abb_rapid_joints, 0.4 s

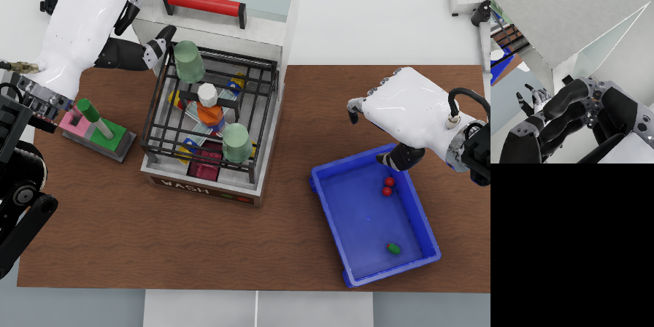R joints 109 -57 -32 112 -72 3 -9, 390 -134 259, -14 47 -87, 80 57 18, 50, tips -57 105 188, -62 177 204, -63 120 151, -83 124 141, -103 129 132. L joints -30 22 -73 -102 107 -10 10, 489 112 412, 29 -88 -37, 75 -3 66, 35, tips 36 110 188, 38 182 198, 43 127 147, 64 131 139, 85 135 132. Camera 159 4 976, 26 3 -96, 2 -100 -3
T_ROB_R: MoveAbsJ [109.4,-56.6,-31.8,111.5,-72.4,3.5,-8.9], vmax, fine, tool0;
T_ROB_R: g_MoveTo 50.1;
T_ROB_R: Set_thumb [-56.5,105.4,187.8];
T_ROB_R: Set_index [-61.6,176.7,203.7];
T_ROB_R: Set_middle [-63.1,119.7,150.6];
T_ROB_R: Set_ring [-83.3,124.4,140.8];
T_ROB_R: Set_little [-103.3,129.4,131.8];
T_ROB_L: MoveAbsJ [-29.6,22.5,-73.1,-101.9,106.9,-10.2,9.6], vmax, fine, tool0;
T_ROB_L: g_MoveTo 35.2;
T_ROB_L: Set_thumb [35.6,110.5,188.0];
T_ROB_L: Set_index [38.3,181.7,198.4];
T_ROB_L: Set_middle [43.0,126.7,146.7];
T_ROB_L: Set_ring [64.4,131.5,139.5];
T_ROB_L: Set_little [85.4,135.1,132.3];

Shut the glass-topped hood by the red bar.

T_ROB_R: g_MoveTo 48.3;
T_ROB_R: Set_thumb [-56.5,105.8,187.7];
T_ROB_R: Set_index [-61.5,177.6,203.6];
T_ROB_L: MoveAbsJ [-32.1,20.2,-71.2,-98.8,108.6,-9.5,9.3], vmax, fine, tool0;
T_ROB_L: g_MoveTo 40.7;
T_ROB_L: Set_index [38.4,181.4,198.4];
T_ROB_L: Set_middle [43.0,126.7,146.6];
